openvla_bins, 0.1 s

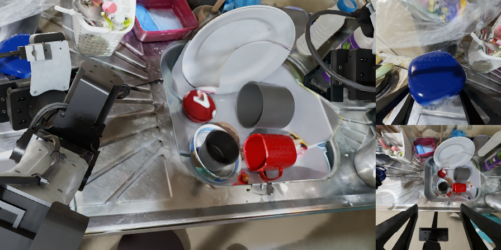R 212 -65 634, -47 -2 88, 88 -1 47, 79. L -246 -77 661, -57 -56 60, 80 -23 55, 78. Camera 695, 40 -46 -79

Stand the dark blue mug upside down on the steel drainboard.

130 115 133 135 135 150 100 127 129 132 129 129 129 97
